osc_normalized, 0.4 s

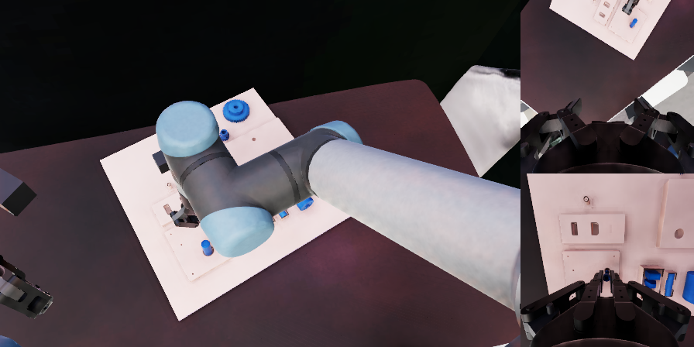R 454 22 58, 0 0 -100, 31 -95 0, 11. L 328 248 289, -3 0 -100, -68 -74 2, 85. Camera 154 2 753, 47 -11 -88, -23 -97 0

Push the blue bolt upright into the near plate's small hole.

[0.007, 0.003, -0.016, 0.000, 0.000, 0.000, 1.00, 0.000, 0.000, 0.000, 0.000, 0.000, 0.000, -1.00]
